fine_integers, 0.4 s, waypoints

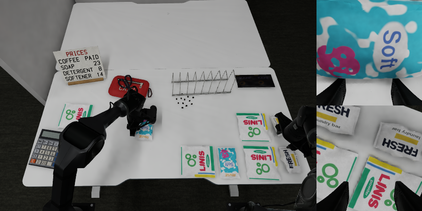R 258 -470 143, 7 -21 -98, -94 -33 0, 51. L 377 117 21, 1 12 -99, -100 6 -1, 52. Camera 14 -7 861, 48 2 -88, 0 -100 -2
25828,-47050,14316,24502,-17300,2680,5137,37735,11701,2083,-20846,22191,1214,5181

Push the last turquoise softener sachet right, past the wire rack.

25841,-47041,14337,24504,-17307,2704,5198,37078,4322,1557,-21743,22480,269,5180
